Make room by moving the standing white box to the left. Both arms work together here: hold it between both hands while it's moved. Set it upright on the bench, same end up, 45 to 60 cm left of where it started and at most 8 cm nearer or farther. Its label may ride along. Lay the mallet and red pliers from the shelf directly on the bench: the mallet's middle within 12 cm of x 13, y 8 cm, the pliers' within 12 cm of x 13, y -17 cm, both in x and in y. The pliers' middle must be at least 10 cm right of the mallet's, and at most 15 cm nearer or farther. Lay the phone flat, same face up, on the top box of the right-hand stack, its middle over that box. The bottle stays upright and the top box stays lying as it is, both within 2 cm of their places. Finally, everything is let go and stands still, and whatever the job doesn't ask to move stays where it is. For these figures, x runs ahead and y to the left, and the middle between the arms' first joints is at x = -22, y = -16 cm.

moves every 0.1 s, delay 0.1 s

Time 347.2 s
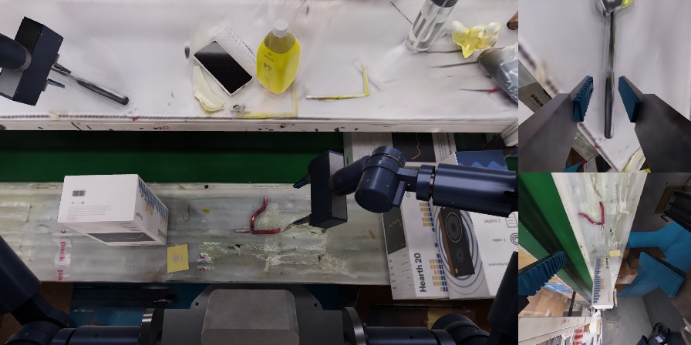C569 R522728314455589499497497400091e613629287 L381687381500592538538465585031e368641288

L485498510503497499500e502494498
L488498508503497499500e502495498
L490498506e502497499
L494498504e502499501
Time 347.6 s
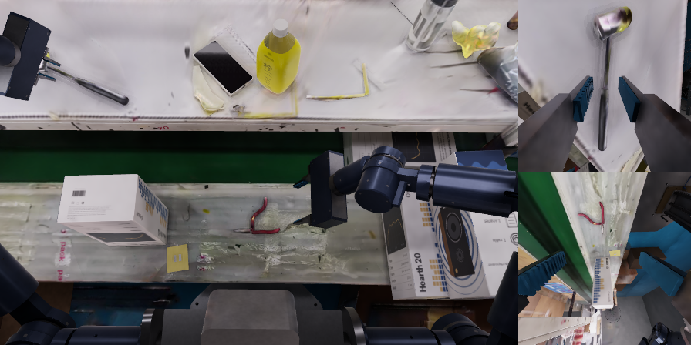C569 R522728314455589499497497400091e613629287 L375686385499591542534461585031e369639287

L498499502e501500500
hold
hold
hold
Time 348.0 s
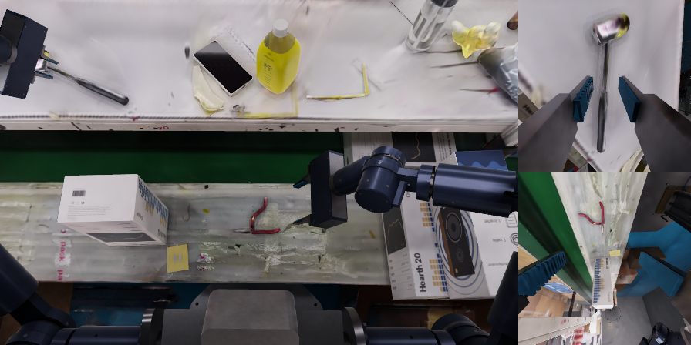C569 R522728314455589499497497400091e613629287 L374686386499590543534460585031e370639288

hold
L500504502500500501500
L500509504500500502500
L501510505500500502500
L501510505500500502500
L500510505500500502500
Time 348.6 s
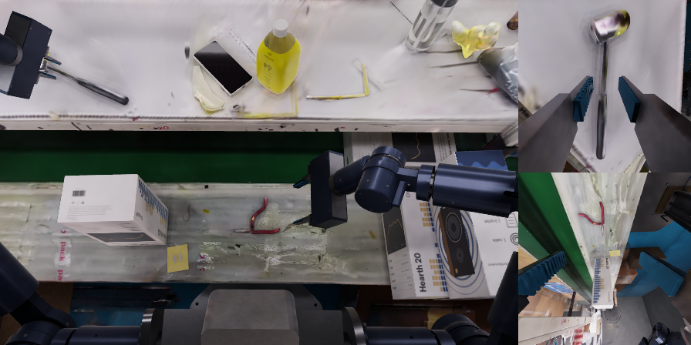C569 R522728314455589499497497400091e613629287 L374688387498590543535461585031e370639288

L500511505500500502500
L501511504
L501510504500500501500
L501510505
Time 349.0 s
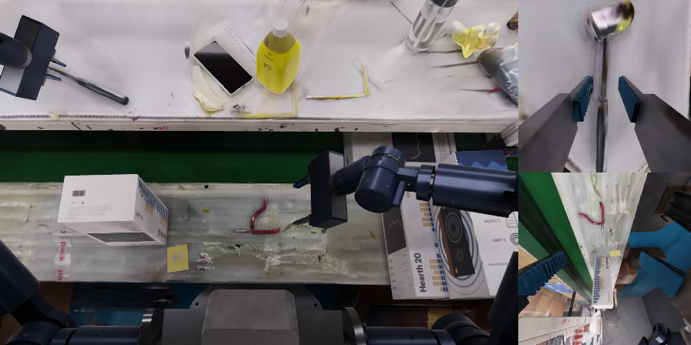C569 R522728314455589499497497400091e613629287 L375693389496590543536461585031e370640289

L500511505
L501510504
L501508503
L500504502500500500470
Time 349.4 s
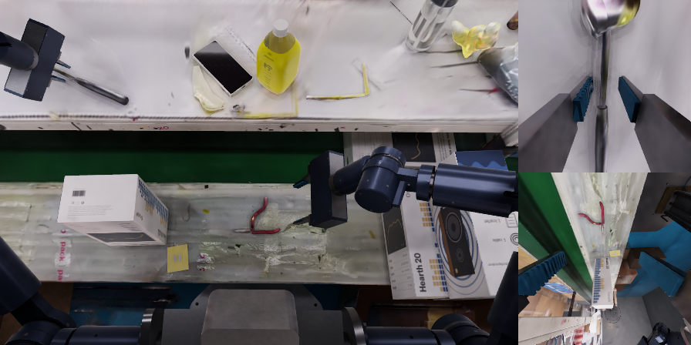C569 R522728314455589499497497400091e613629287 L375697391495590543536462585031e370642291

L500501500500500500470
L500500500500500500488
L500500500500500500492
L500500500500500500492
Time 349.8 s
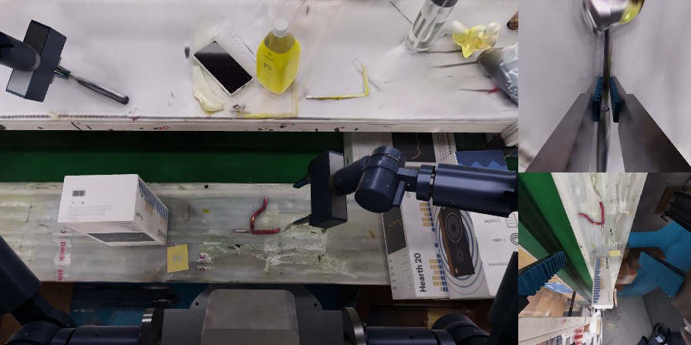C569 R522728314455589499497497400091e613629287 L375698391495590543537462585009e371642291

L500500500500500500492
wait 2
L500484498
L500469496
L501466481
L501466468
L499463463
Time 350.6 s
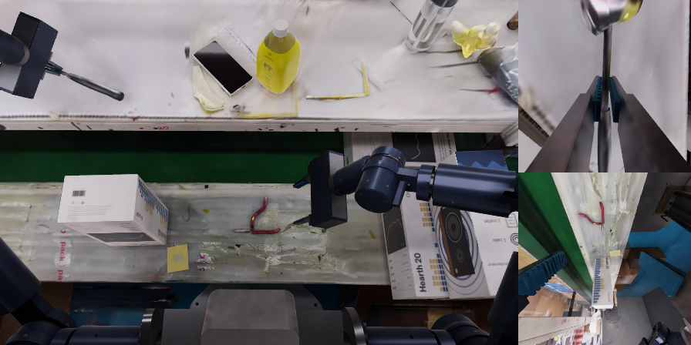C569 R522728314455589499497497400091e613629287 L375687385495591542537463585009e371638288

L500465461
L499479478
L499493495
hold
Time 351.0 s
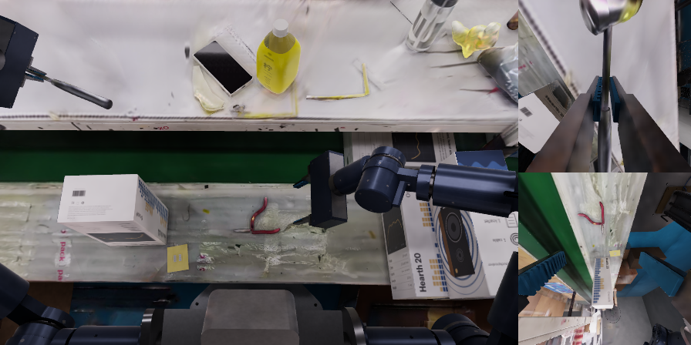C569 R522728314455589499497497400091e613629287 L375676374495590542537462585009e366630277

hold
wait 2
L503499500e501499500
L510498500e504498500
L520497499501499499492e507495498
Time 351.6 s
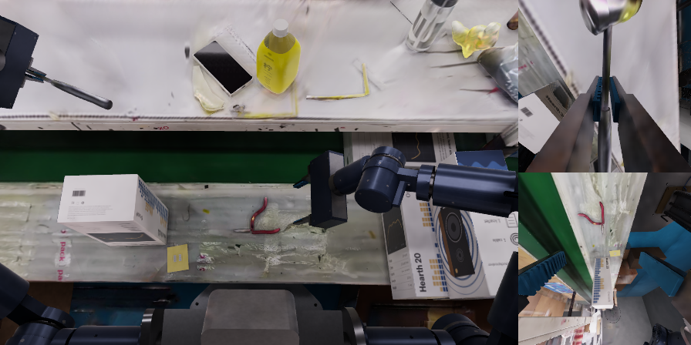C569 R522728314455589499497497400091e613629287 L375676374495591542537463585009e367630277

L530497498501499498492e509493497
L539495496501499497492e513492497
L546496494501498497492e516490496
L553497491502498497492e519488494
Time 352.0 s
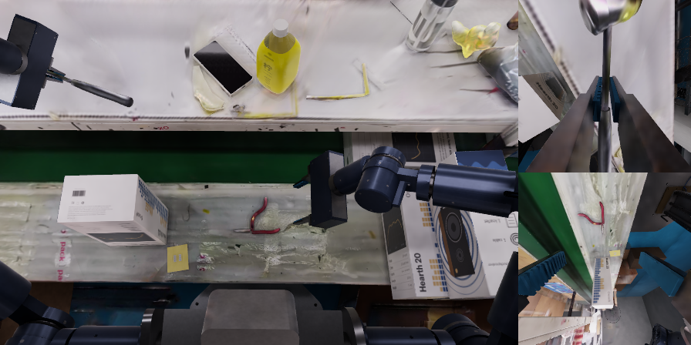C569 R522728314455589499497497400091e613629287 L389675372496590543533460586009e372627277

L558500487501497497492e521488493
L561502482500496496492e525488493
L564507477500496496492e526487491
L564511473499495497492e528488490
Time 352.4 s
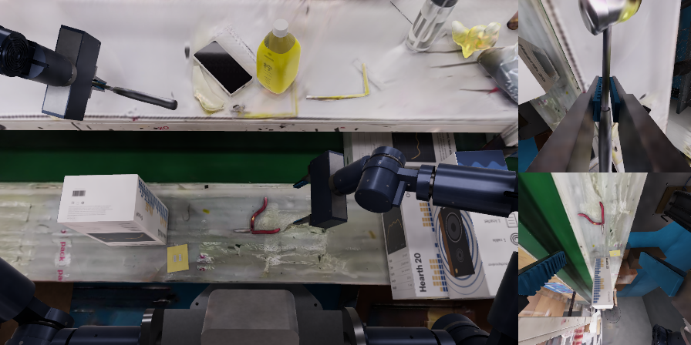C569 R522728314455589499497497400091e613629287 L414676366499590544525458587009e381622274

L561516468498495497492e530489489
L558522464497493497492e531489487
L553526460497492498492e532491486
L546531457497491499492e531492486
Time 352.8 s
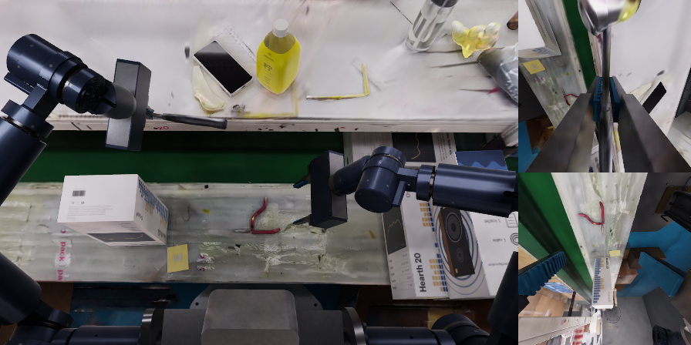C569 R522728314455589499497497400091e613629287 L440684352499592540513460591009e394617269

L540535454496489499492e532494485
L533538454496488500492e533496484
L525540454496487502492e533497484
L516541454497486502492e531499484
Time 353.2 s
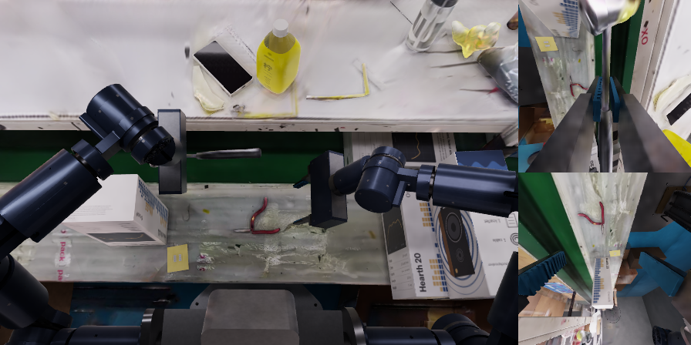C569 R522728314455589499497497400091e613629287 L456699332493594534495465594009e407615263

L509541456498486503492e528500484
L502539459498485503492e528502485
L496538461498485504492e526503485
L492535464499485504492e525504486
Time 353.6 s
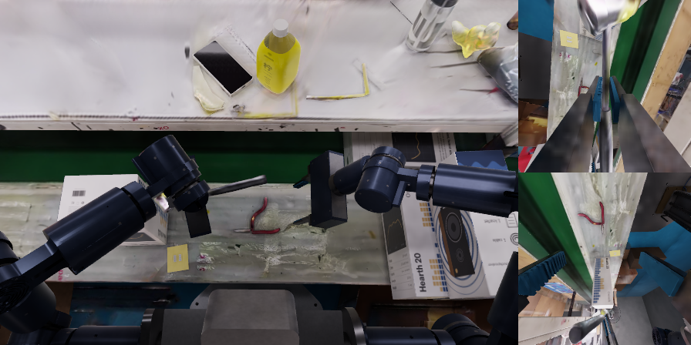C569 R522728314455589499497497400091e613629287 L459716313482594528475468591009e420615256

L488532468500486504492e522504487
L487527472500487504492e519505489
L486523476500488504492e517505491
L487519480501490504492e514505492
